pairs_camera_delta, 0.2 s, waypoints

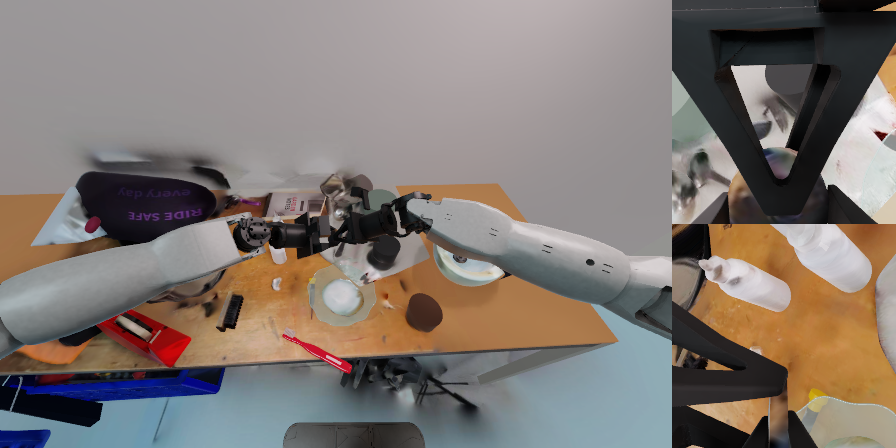R 6 32 619, -74 27 62, 66 12 74, 7. L -10 35 621, 80 6 60, 12 96 -25, 40. Base. Head 0 48. Camera 656, 0 -66 -75

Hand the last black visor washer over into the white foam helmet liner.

R: position x=+0 y=-2 z=+0 rotation rx=+0.4 ry=+0.0 rz=+0.0 grip=-7 | L: position x=+0 y=-1 z=-1 grip=-11
